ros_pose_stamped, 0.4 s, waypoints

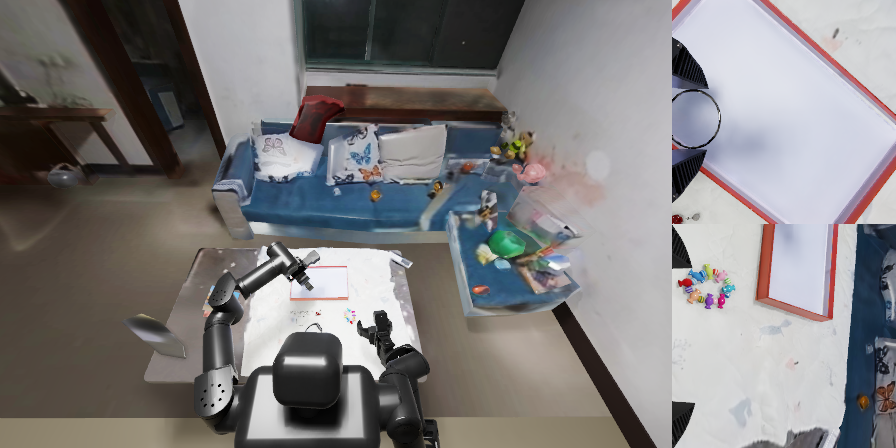R 361 -224 123, 77 14 -62, 17 -99 -1, 94. L 551 67 85, 16 -22 -96, -78 -63 1, 49. Camera -102 -52 1259, 67 -2 -74, -1 -100 2
right_pose: {position: {x: 0.3607, y: -0.2237, z: 0.1233}, orientation: {x: -0.897, y: -0.072, z: -0.435, w: 0.042}}
right_gripper: {position: 0.0944}
left_pose: {position: {x: 0.5508, y: 0.0668, z: 0.0847}, orientation: {x: 0.894, y: -0.427, z: 0.120, w: 0.065}}
left_gripper: {position: 0.0490}

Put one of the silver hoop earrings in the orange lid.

left_pose: {position: {x: 0.6005, y: 0.0604, z: 0.0389}, orientation: {x: 0.894, y: -0.419, z: 0.143, w: 0.067}}
left_gripper: {position: 0.0355}
